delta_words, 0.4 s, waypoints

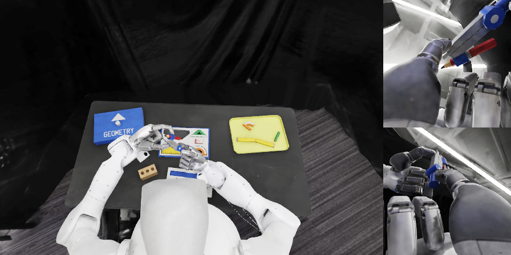R -45 876 315, -53 -84 -11, 76 -41 -51, 14, tips -41 -85 195, -40 -105 195, -22 -77 99, -3 -78 93, 16 -85 82. L -85 802 329, 94 -11 -33, 31 -14 94, 36, tips -50 71 198, -51 117 198, -28 75 100, -8 77 94, 9 86 86. Camera 1154, 0 90 43, 100 0 0

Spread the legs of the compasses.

R right 0 close 11t500500500i500500500m500500500 L open 16t497493502i498505501r500500500l500500500
